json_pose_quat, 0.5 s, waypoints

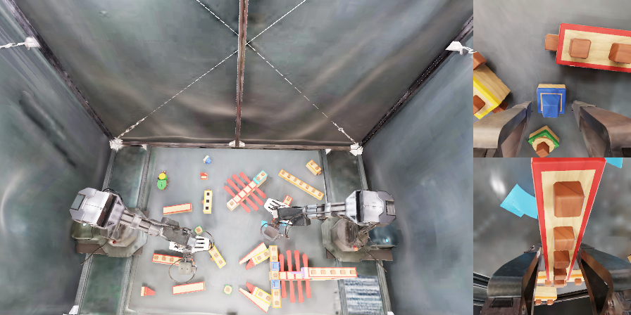R 108 -205 37, 32 -18 -93, 53 85 2, 31. L -51 169 19, 2 -5 -100, 0 100 -5, 46. Camera -220 17 1235, 43 -1 -90, 2 -100 2
{"right": {"position": [0.108, -0.205, 0.037], "rotation": [0.183, 0.271, 0.944, -0.042], "gripper": 0.031}, "left": {"position": [-0.051, 0.169, 0.019], "rotation": [0.008, 0.000, 1.000, -0.023], "gripper": 0.046}}

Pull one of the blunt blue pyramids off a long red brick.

{"right": {"position": [0.107, -0.208, 0.022], "rotation": [0.190, 0.262, 0.945, -0.047], "gripper": 0.047}, "left": {"position": [-0.050, 0.174, 0.012], "rotation": [0.007, -0.004, 1.000, -0.009], "gripper": 0.047}}
